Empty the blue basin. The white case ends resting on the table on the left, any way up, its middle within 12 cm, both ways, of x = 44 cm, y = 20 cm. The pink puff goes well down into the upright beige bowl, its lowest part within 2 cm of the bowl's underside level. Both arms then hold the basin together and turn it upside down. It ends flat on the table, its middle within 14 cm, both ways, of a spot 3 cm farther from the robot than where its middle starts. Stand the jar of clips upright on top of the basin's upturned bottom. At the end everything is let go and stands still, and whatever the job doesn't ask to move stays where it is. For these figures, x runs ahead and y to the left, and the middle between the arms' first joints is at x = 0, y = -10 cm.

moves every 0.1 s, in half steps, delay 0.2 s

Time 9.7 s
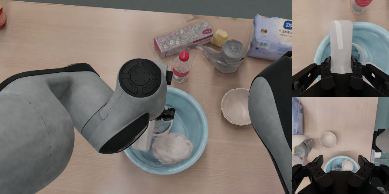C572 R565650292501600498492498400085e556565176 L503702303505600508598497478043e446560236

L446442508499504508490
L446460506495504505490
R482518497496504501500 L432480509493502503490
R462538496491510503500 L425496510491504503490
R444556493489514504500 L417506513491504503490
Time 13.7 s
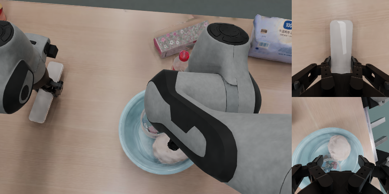C572 R522693287485594470457466416085e553557217 L430719324500600500597500476043e425566255

R498502502 L505506519
L505508517
L503508517
L503508517
L503508517
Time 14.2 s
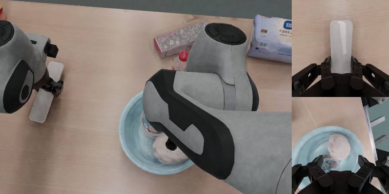C572 R521694287485594469456466417085e552558218 L430719325500600500597500476043e425567255

L503506517
L503506517
L503506517
L504506513
L504506513
L502506511
L502504511
L502504511
L502504512
L502504512
L502504511
L502504511
L502504511
L502504511
L502504511
L503504509
L501504506
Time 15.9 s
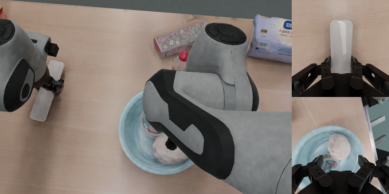C572 R521694288485594469456466417085e552558218 L430719326500600500597500476043e425567256

L499502504
hold
hold
hold
hold
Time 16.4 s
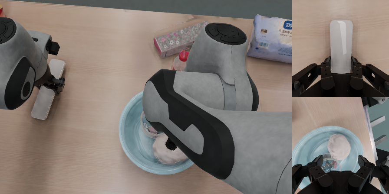C572 R521694288485594469456466417085e552558218 L430720327500600500597500477043e425568257

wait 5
R499528494507494497500 L498502498
R498552488513488494500 L498504498
R497562481513486494500 L500504498
R496566473507488495500 L501506496
R498562475503490496500 L503508496
R499554482500492498500 L503510496
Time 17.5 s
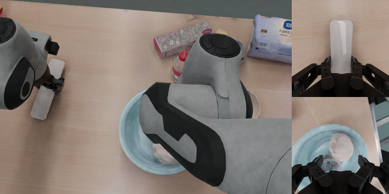C572 R520699287487596474457471414085e552558220 L430720327500600500597500476043e425568258

R498548488500494500500 L502510498
R498540489 L502510498
R496534489 L504508501
R496530489 L504508503
R494530489 L504508503
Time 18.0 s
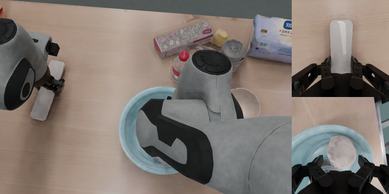C572 R520707285489596475458473413085e551559225 L430721327500600499597500476043e425568258

R494528489 L504508503
R494528487 L503508505
R496522489 L503506505
R497516491 L503506505
R497512493 L503506505
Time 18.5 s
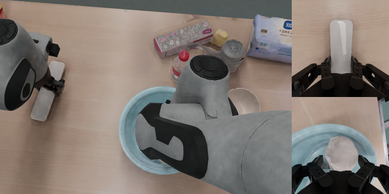C572 R520710284489596475458473413085e550559229 L430721326499600499597500476043e425568258

R497508493 L503504505
R497508493 L503504505
R497508493 L503504505
R497508493 L503504505
R497508493 L503504505
R497508493 L504504503
R497508493 L504504503
R499506496 L502504502
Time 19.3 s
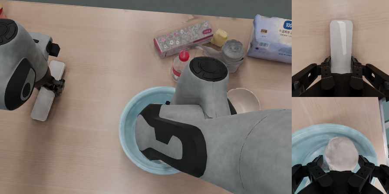C572 R520711284489596475459473413085e550560230 L430722326500600499597500476043e425568259

R498504498 L502502502
hold
hold
hold
hold
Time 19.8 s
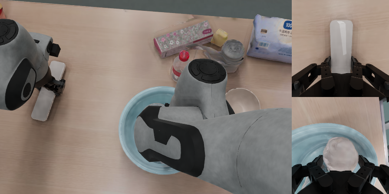C572 R519712283489596475460472412085e550560231 L430722327500600499597500476043e425569259

hold
hold
hold
hold
hold
R500498500500500500460 L500500498500498500527
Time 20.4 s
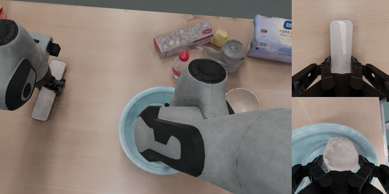C572 R519712283489596475460472412085e550560231 L430722327500600500597500476043e424569259

R500498500500500500460 L500500498500498500527
R500498500500500500460 L500500498500500500527
R500498500500500500460 L500500498500500500520
R500498500500500500460 L500500498500500500511
R500498500500500500460
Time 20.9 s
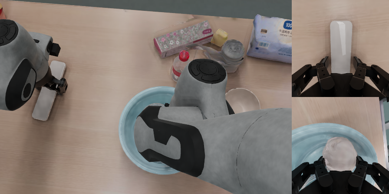C572 R519712283489596475460472412061e550560231 L430722327500600500597500477064e425569259

R500498500500500500460
R500498500500500500460
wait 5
R500450500500490500490 L500456498
R502404500500478500490 L501412496
R508368501500470498490 L519384485
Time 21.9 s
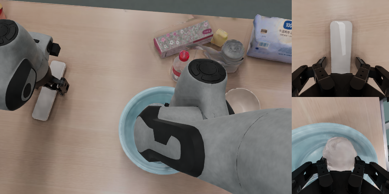C572 R519712283489596475461472412056e550560229 L430722327500600500597500477070e425568258

R519348507502466498490 L534370467498500502500
R533376509505462497490 L553392446498496502500
R547410510507462497490 L566420430496492501500
R547448508505466497490 L560448431496492501500
R549474508502468498490 L564466429496490501515
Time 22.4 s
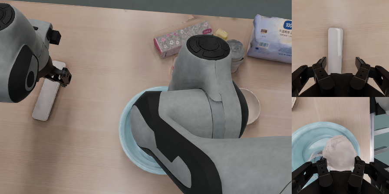C572 R519692284492596474479473406056e552557212 L436706327501600502598500480070e431562246

R549488510502466498490 L568474432496488501515
R551494510502466498490 L574478431494486501512
R555496513502464498490 L578476430496486501500
R556498515504464499490 L580476430496486501500
R558498517507464497490 L578474430496486501500
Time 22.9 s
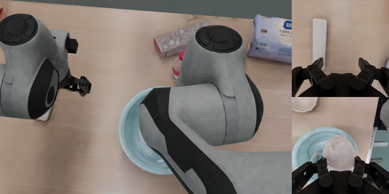C572 R524687287495597477500477403056e554557206 L450702318501600502599499487085e438559234

R562500520507464497490 L576474429495486503500
R561502522508464499490 L574474431495486503500
R561506522508464499490 L574476431497486504500
R563508522510464500490 L574478431498486502500
R564510520510464500490 L574478431498486502500
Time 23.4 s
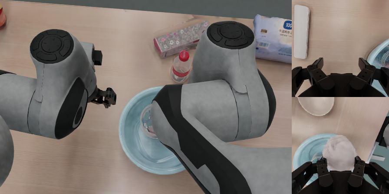C572 R532687290498598479523480405056e555557207 L466699308501600501600499495085e443558225

R562510520510464500490 L572478431495486503500
R562510520508462499490 L572480433495486503500
R562508520509462497490 L573482435495484503500
R562510520509464497490 L573484439497486504500
R562510520508464499490 L577494448496488501500
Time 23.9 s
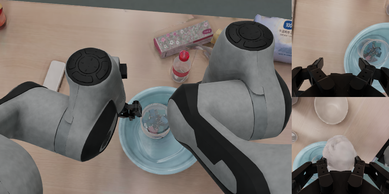C572 R540688294500599484545486412056e556557207 L482696298501600501600499504085e446558216

R562512520508462499490 L582500454496490501500
R562512520508464499490 L583506463496492501500
R560512520508464499490 L590518472494496501500
R558514517508464499490 L592528480494498501500
R556514517508466499490 L589534490494498499500
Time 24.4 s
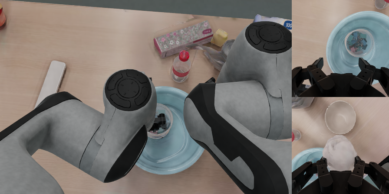C572 R548688297500599490564492424056e557557207 L497695290500600503599500510085e448558214

R546514514507474497490 L571532499492498497500
R550514516507472497490 L546524501490498496500
R552514516507468497490 L526516504492500497500
R554516517506468499490 L514510504494500497500
R546514514502476498490 L508504503
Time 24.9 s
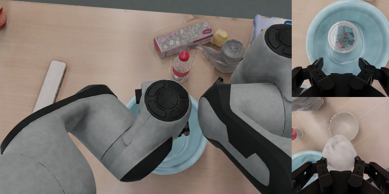C572 R554689301500600495578497437056e559557208 L509699287499600502599501511085e449559224

R543514511503480496490 L506502503
R539514512503482496490 L506500503
R537512512503482496490 L504500503
R537512512503482496490 L504502501
R539512512503482496490 L504502501
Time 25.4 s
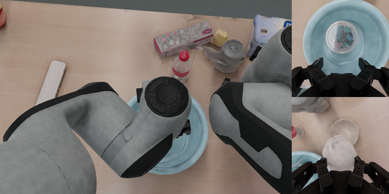C572 R559690303499600498586500449056e560557209 L510700288500600501599500511085e449559227

R539512512503484496490 L504502501
R535512512503486496490 L504502501
R529510509501490496490 L504502501
R523510506501494496490
R521508505
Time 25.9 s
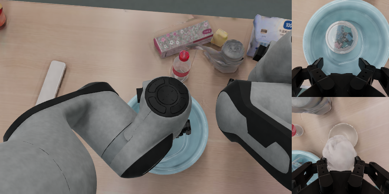C572 R563690304498600500591502458056e561557210 L510700288500600501599500511085e449559227

R519508505
R519508505
R519508505
R519508505
R518508503
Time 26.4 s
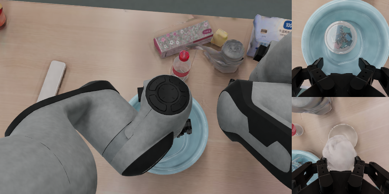C572 R563690304498600500591502459056e561557210 L510700288501600500599499511085e449559228

R512506502
R506502503
R503500505
R501498504
R501498504
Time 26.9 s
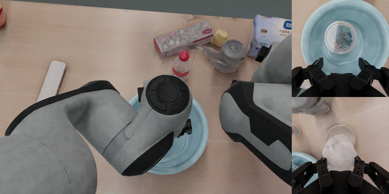C572 R565691304499600500591501459056e561557212 L510701288501600500599499511085e449559228

R501498504
R501498504
R501498504
R502498502
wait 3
R507516517 L500522500
R514530537 L500546500
R516548541 L502566500
R514558537 L508578499497498493500
R506548523 L512566498493498491500
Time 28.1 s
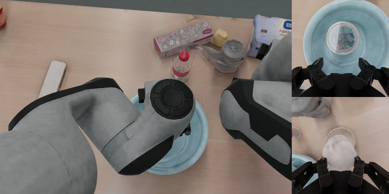C572 R566693307500600501591500460056e561557215 L509702288496600502599503510085e448560231

R502546514 L515550506492498489500
R496540510 L520534515494498489500
R495536507 L518522525497498491500
R493526505 L519514519499498492500
R493522503 L518512517499500494500
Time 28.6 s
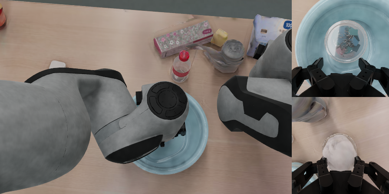C572 R568701310501600500592499460056e560559227 L507711290497600500599503510085e446563245

R491518505 L516510515499500494500
R491518505 L514510516499500494500
R491520503 L511510518
R491520503 L509512520
R491520503 L507512519
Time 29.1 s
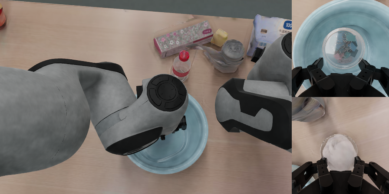C572 R569706310501600500592499460055e560560231 L508712293498600501599502511085e446564249

R489514502 L508512513
R489508504 L507512507
R489504504 L508510503
R489502504 L508510501
R489500504 L508510501
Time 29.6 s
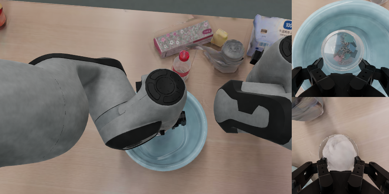C572 R569708310501600500592499460055e560560234 L508712296498600501599502512085e446565250

R489500502 L508510501
R489500502 L508510501
R489500502 L508510501
R489500502 L508510501
R489500502 L508508501
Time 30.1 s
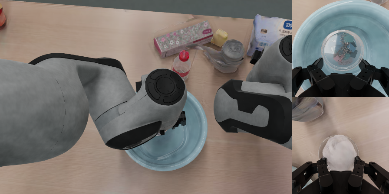C572 R569708310501600500592499460055e560560234 L508712296498600501599502512085e446565251

R489500502 L508506501
R490500500 L508504501
R492500501 L506500501
R496502499 L506500501
L506498501
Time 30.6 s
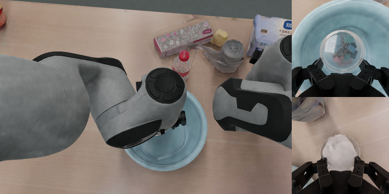C572 R568708311500600500591500459055e560560234 L509713296499600499599501512085e446566252

L504498501
L504498501
L504498499
L504498499
L504498499
L504498499
L504498499
L504500499
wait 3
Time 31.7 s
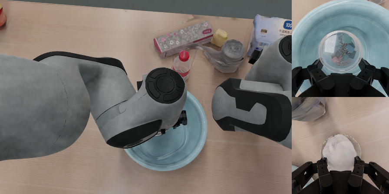C572 R568709311500600500591500459055e560561234 L509713296500600500599500511085e446566252

hold
hold
R500500500500500500530 L496500497500500500460
R500500500500500500530 L496500497500500500460
R500500500500500500530 L498500498500500500460
R500500500500500500523 L498500498500500500460
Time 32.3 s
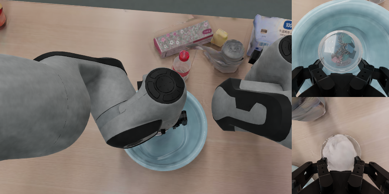C572 R567709311500600500591500459058e560561234 L510713296500600500599500511079e446566252

R500500500500500500515 L498500498500500500460
R500500500500500500507 L498500498500500500460
hold
hold
hold
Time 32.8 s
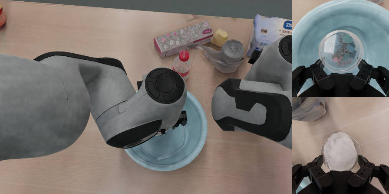C572 R567709311500600500591500459085e560560234 L510713296500600500599500511077e446565251

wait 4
R500454500 L498454498
R500410500 L498408498
R494388489501498504500 L494366501
R490378476503498509500 L483336507507502507490
R486406461505494521488 L460348522510502512490
R482436450505492533488 L446368532510504514490
R486468451503492529491 L455408527506502511490
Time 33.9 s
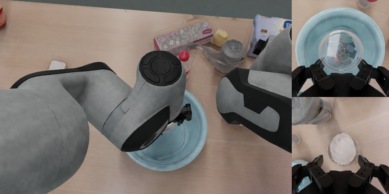C572 R566696312497600502592504460084e561558224 L511699296505600496599495512077e447561237

R482486450503492529491 L450446536501502506490
R475492451503492529491 L444472548
R467494452503490533491 L434486558
R474490461502492525500 L448490544493500503490
R474488461504492525492 L450494547493502503490
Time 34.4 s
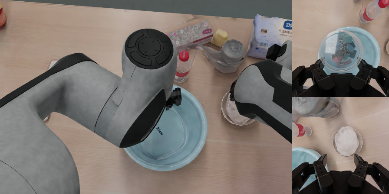C572 R564692307479598506591522464065e563557213 L502686304501600502600499510077e449558219

R470488461505492529492 L451494551495504503490
R467490456505490533494 L445492562495504503490
R472490463504492527500 L461490554
R471490465504492527484 L458490560
R467490466505492529484 L455490564
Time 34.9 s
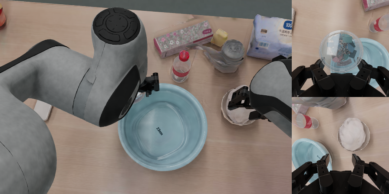C572 R561692302464593507588536469056e566557210 L490686312501600502600499509077e447558223

R466490462507490533487 L446490572
R471490469506492527495 L460490558
R469492465505492531500 L460502560496504501490
R464494462506492537500 L458514562496504501490
R465496464506492535500 L464516557
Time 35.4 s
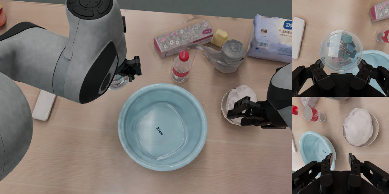C572 R558693297450586509582550474040e569558209 L480687322501600501600499509077e444559230

R464506460508494536500 L476540551
R462516457508494536500 L487560542
R463520455507496533500 L497568534
R468522460505496529500 L504568527
R475520470504496525500e491500555 L508558524
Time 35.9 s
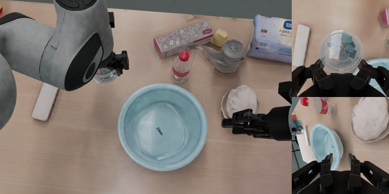C572 R553694292433574513571568479039e571558210 L473694328499600500600501506077e439560240

R478516476502496523500e487502555 L510546524
R481512481501496518500 L512532524
R486510484501496516500 L512522524
R489504490502496514500 L512514524
R491502492502496512500 L510510524
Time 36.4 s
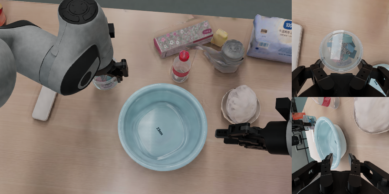C572 R550698287425564514562577482039e570558217 L472706328501600498600499506077e435564252

R491500494500498512500 L508510524
R490500496500498512500 L508510524
R489500494500498512500 L508510524
R490498496500496510500 L508504524
R492496499499496508500 L508498526
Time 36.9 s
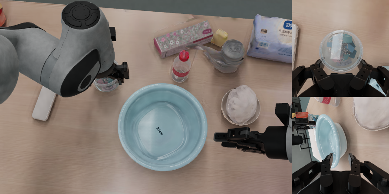C572 R549699285422560515558580484039e569559222 L473710328501600498600499506077e434566255

R494494501499498508500 L508494526
R494492501499498508500 L506490525
R494492501499498506500 L506490523
R494492499499498506500 L506490523
R492492499499498506500 L506490523
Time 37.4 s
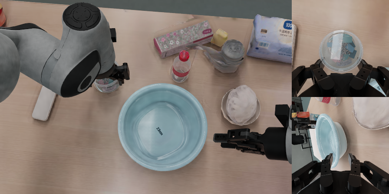C572 R549700285421559515557580484039e569559224 L473711328501600498600499506077e434567257

R492492499499498506500 L506490523
R492492499499498506500 L506490523
R492492499499498506500 L506490523
R492492499499498506500 L507492519
R494494499499498506500 L504496513
R496496499 L501498504
hold
